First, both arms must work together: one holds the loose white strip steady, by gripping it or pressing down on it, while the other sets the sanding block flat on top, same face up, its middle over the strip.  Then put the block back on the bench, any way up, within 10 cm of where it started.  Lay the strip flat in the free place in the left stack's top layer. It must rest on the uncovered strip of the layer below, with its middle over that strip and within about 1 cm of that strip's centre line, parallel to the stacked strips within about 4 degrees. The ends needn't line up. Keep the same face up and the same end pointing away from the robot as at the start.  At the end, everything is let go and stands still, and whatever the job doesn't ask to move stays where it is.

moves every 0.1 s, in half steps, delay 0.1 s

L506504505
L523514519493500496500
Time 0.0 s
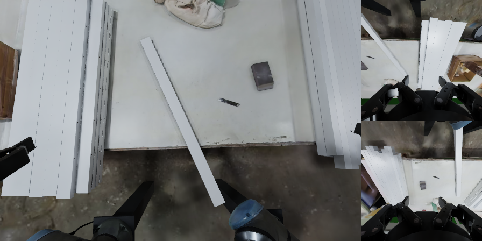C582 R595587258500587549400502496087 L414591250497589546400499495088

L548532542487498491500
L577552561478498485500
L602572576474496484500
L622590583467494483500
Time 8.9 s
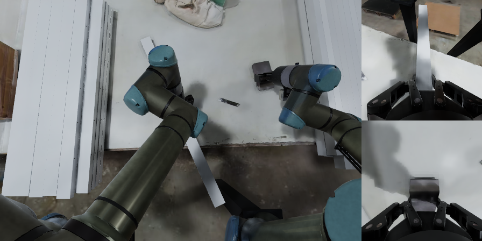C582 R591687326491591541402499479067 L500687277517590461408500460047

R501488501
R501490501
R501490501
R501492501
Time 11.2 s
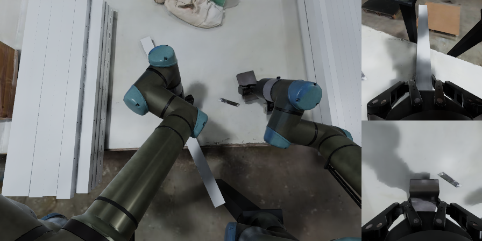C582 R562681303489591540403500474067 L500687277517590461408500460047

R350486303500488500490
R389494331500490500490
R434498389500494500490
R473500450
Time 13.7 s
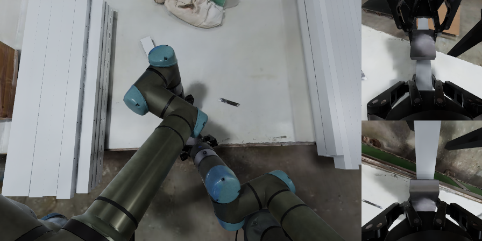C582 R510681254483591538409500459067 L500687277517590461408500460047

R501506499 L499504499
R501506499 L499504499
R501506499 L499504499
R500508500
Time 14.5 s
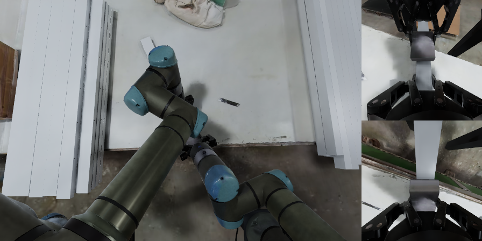C582 R510683254483591538409500459067 L500688277517590461408500460047

R501508499
R500506500
R501504499
hold
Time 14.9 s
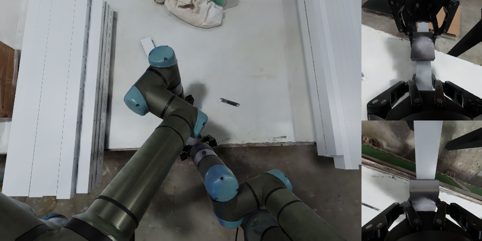C582 R510684254483591538409500459067 L500688277517590461408500460047

hold
hold
R500500500500500500521
R500500500500500500521
R500500500500500500521
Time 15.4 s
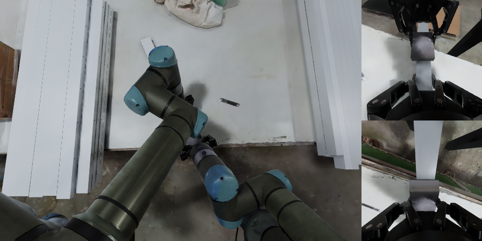C582 R510684254483591538409500459074 L500688277517590461408500460047

R500500500500500500514
hold
hold
hold
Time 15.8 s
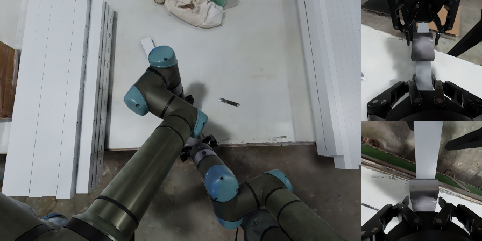C582 R510684254483591538409500459087 L500688277517590461408500460047

hold
hold
hold
hold
hold
R500502500
R500504500
R500504500
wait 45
R500500500500500500460
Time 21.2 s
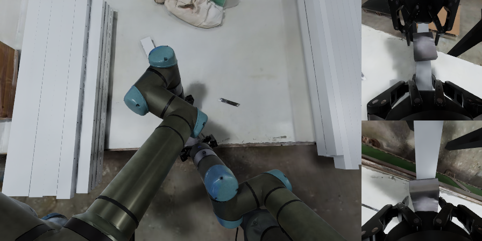C582 R510684254483591538409500459087 L500688277517590461408500460047

R500498500500500500460
R500498500500500500460
R500498500500500500460
R500500500500500500460
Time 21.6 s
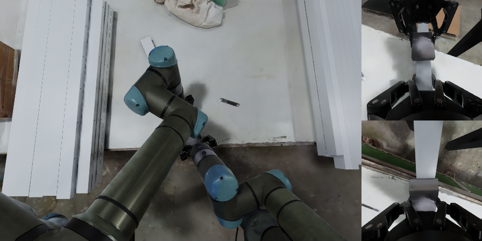C582 R510684254483591538409500459067 L500688277517590461408500460047

R500500500500500500460
R500488500500500500460
R500476500
R499464501
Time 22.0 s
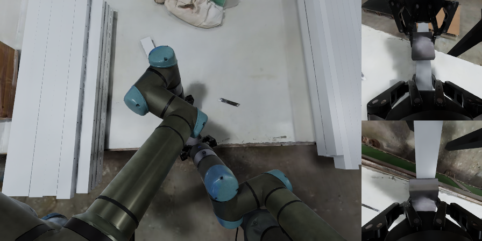C582 R510683253483591538409500459067 L500688277517590461408500460047

R499472501
R499486501
hold
hold
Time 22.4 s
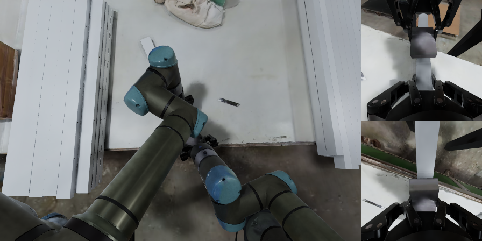C582 R510680254483591538409500459067 L500688277517590461408500460047

hold
R515498514
R554500542500504500490
R605500573500510500490
R639500586500514500490
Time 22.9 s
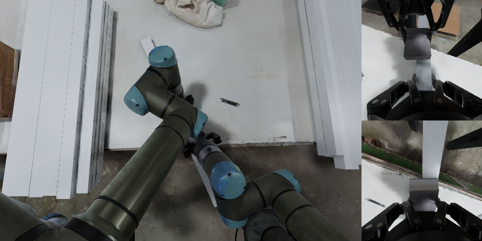C582 R519680260484591538408500462067 L500688277517590461408500460047

R639498574500512500490
R602498549500508500490
R549498521
R513500504
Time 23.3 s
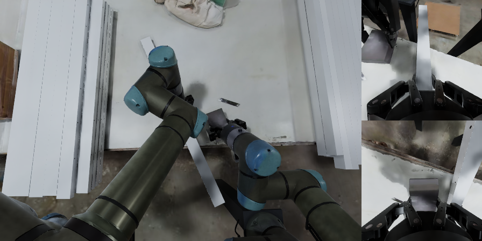C582 R539679271486591539405500468067 L500688277517590461408500460047

hold
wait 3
R509498517
R535498565500504500490
R577500629500508500490
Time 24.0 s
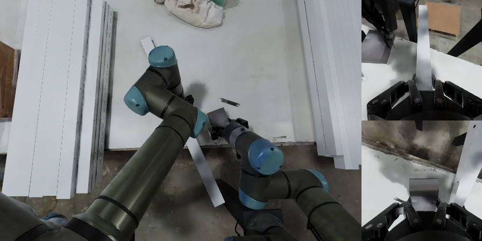C582 R541679274486591540405500468067 L500688277517590461408500460047

R623508680500510500490
R661516699500512500490
R687524696500512500490
R692528670500512500490
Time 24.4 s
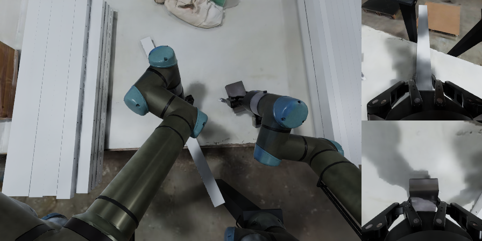C582 R567681309490591541403500475067 L500688277517590461408500460047

R670530628500510500490
R616522578500506500490
R553512531
R513504507
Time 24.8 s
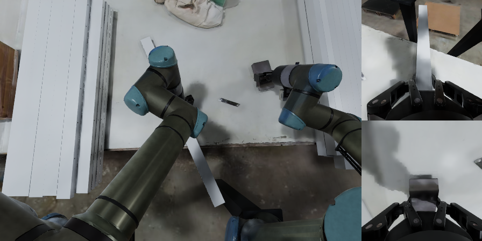C582 R591685326491591541402500479067 L500688277517590461408500460047

hold
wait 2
R500506500
R500508500
R500508500
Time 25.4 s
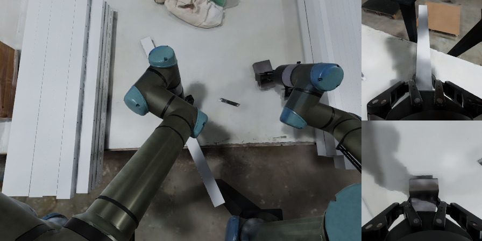C582 R591686326491591541402500479067 L500688277517590461408500460047

R500508500
R500508500
R500508500
R499506499
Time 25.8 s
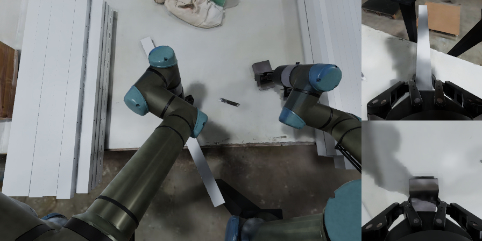C582 R591687326491591541402500479067 L500688277517590461408500460047

R499506499
R499506499
R500506500
R500506500
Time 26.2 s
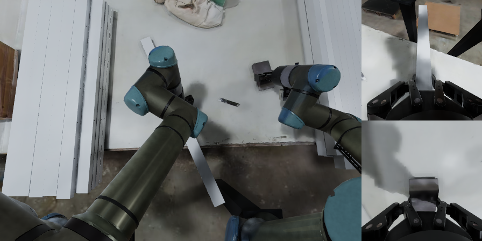C582 R591688326491591541402500479067 L500688277517590461408500460047

R499508499
R499508499
R499508499
R500506500
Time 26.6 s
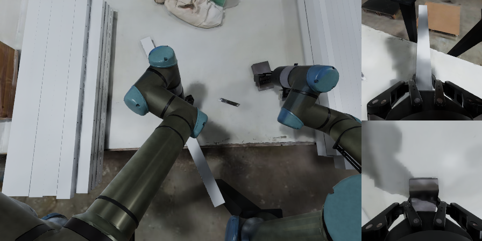C582 R591689326491591541402500479067 L500688277517590461408500460047

hold
hold
hold
hold
R500500500500500500521
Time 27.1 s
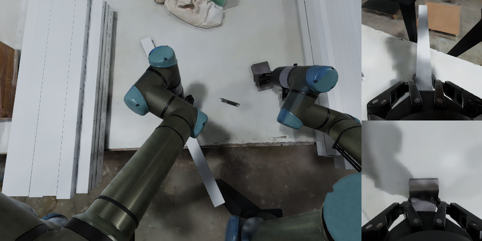C582 R591689326491591541402500479067 L500688277517590461408500460047

R500500500500500500521
R500500500500500500521
R500500500500500500514
R500488500
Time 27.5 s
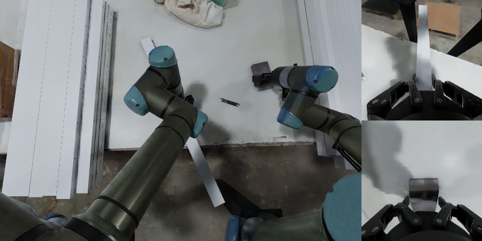C582 R591689326491591541402500479087 L500688277517590461408500460047

R500476500
R500464500
R501462501
R503462500
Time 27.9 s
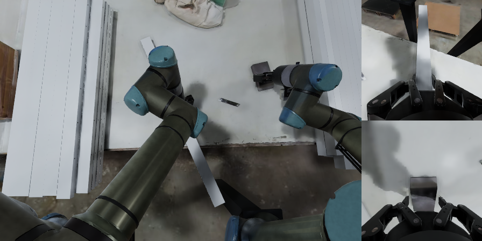C582 R591685326491591541402500479087 L500688277517590461408500460047

R501472501
R504474501 L500488500
R506476503 L500476500
R509472503 L500466500
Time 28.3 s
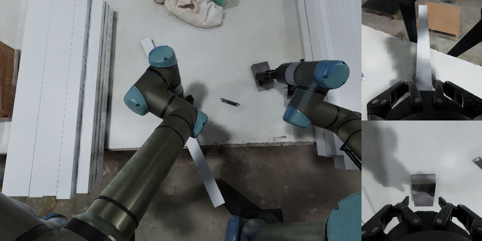C582 R591680326491591541402500479087 L500687277517590461408500460047

R507472501 L500464503
R508472500 L500464503
R508472500 L500464503
R509472503 L500464500
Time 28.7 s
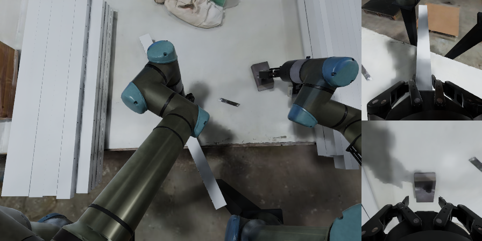C582 R593676326491591541402500479087 L500681277517590461408500460047

R506480503 L500476500
R506480503 L501476501
R508480500 L501474501
R510472501 L500464503
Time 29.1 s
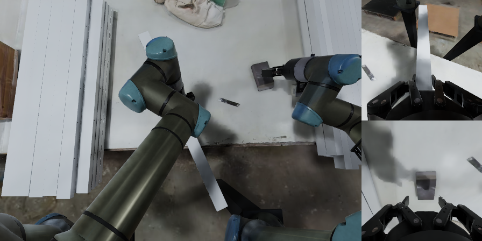C582 R594673326491591541402500479087 L500676277517590461408500460047

R510472501 L500464500
R509472503 L501464501
R510474501 L500464500
R510474501 L500464503
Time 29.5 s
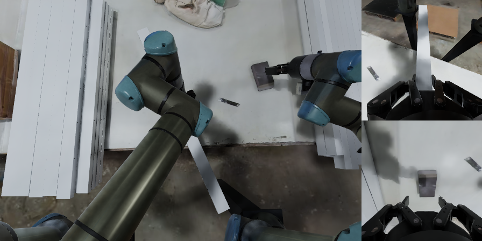C582 R596669326491591541402500479087 L500670277517590461408500460047

R507482501 L500476500
R507480501 L501476501
R507478501 L500474500
R510472501 L500464503
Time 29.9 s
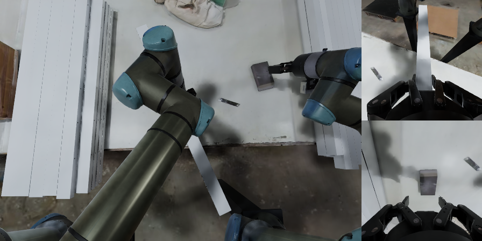C582 R597665326491591541402500479087 L500666277517590461408500460047

R510472501 L500464503
R510472501 L501464501
R510472501 L500464500
R510474501 L500464500
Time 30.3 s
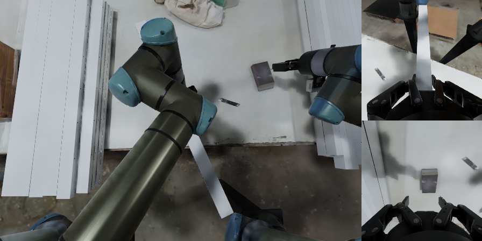C582 R599661326491591541402500479087 L500660277517590461408500460047

R506482500 L500476500
R503490500 L500488500
R500496500
hold
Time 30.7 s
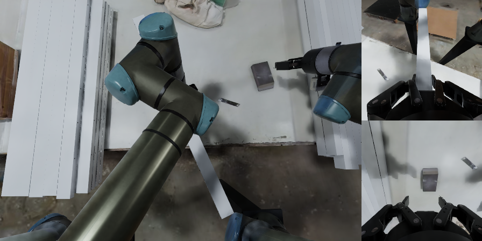C582 R599659326491591541402500479087 L500657277517590461408500460047

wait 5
L490500507
L463502525501506501490
L421504550504512501490
L381506569504518504490
L347506579503522503490
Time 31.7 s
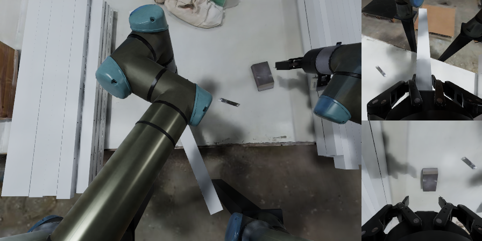C582 R599659326491591541402500479087 L488656284514591462406500465047

L320504579500528503490
L299504572499530501490
L291500560496530502490
L292500544494530500490
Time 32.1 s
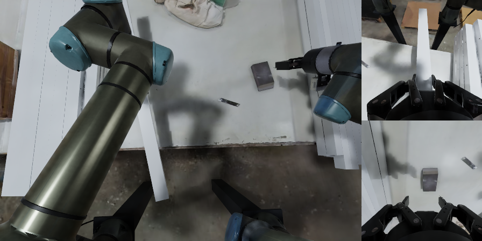C582 R599659326491591541402500479087 L453656298506592460401499483047

L304498528493528499490
L331498515491524497490
L369498506491518497490
L418500500494512497490
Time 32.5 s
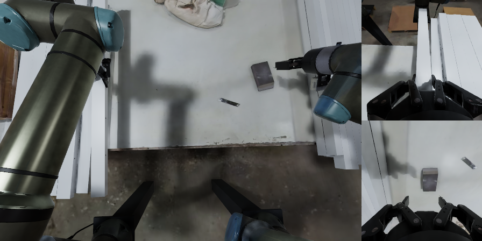C582 R599659326491591541402500479087 L421655302500589455400500499047

L462502500
L490504499
L500504500
L500504500
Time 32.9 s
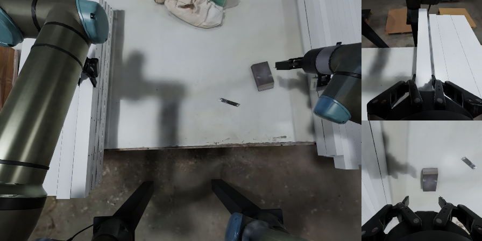C582 R599659326491591541402500479087 L417655302500589455400500501047

L500504500
L499504499
L499504499
L499504499
L499504499
L499504499
L500504500
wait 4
L497506500
L497512500
L497516500
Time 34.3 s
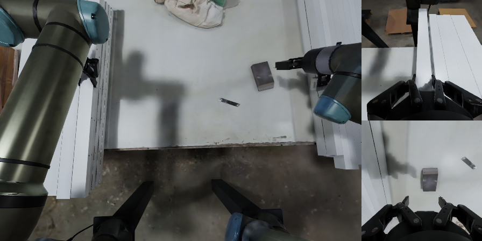C582 R599659326491591541402500479087 L416656302500589454400500501047

L497514500
L497508500
L497508500
L499510499
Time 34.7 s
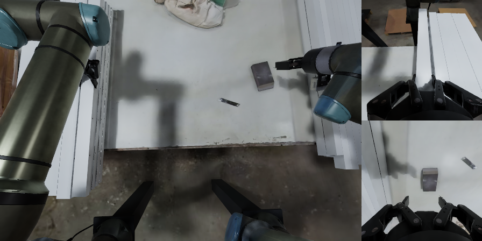C582 R599659326491591541402500479087 L416658302500589454400500501047

L499512499
L500510500
L500508500
L500508500
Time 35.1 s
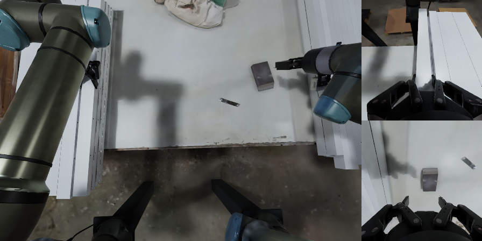C582 R599659326491591541402500479087 L416659302500589454400500501047

L499508499
L500508500
L500508500
L500508500
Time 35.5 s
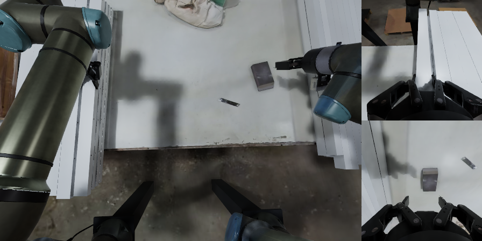C582 R599659326491591541402500479087 L416660302500589454400500501047

L500506500
L500506500
L500506500
L500508500
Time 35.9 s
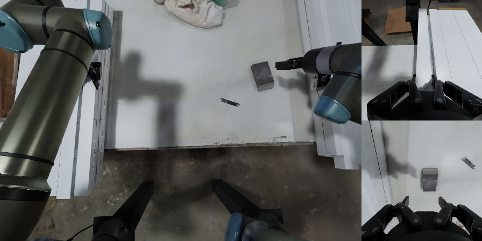C582 R599659326491591541402500479087 L416661302500589454400500501047

L500508500
L500506500
L500506500
hold
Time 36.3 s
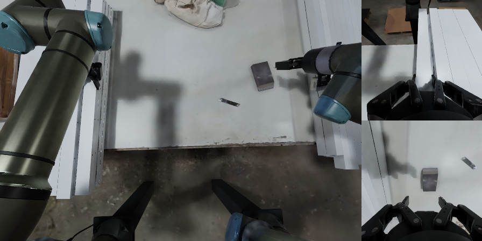C582 R599659326491591541402500479087 L416662302500589454400500501047

hold
hold
hold
L500500500500500500514
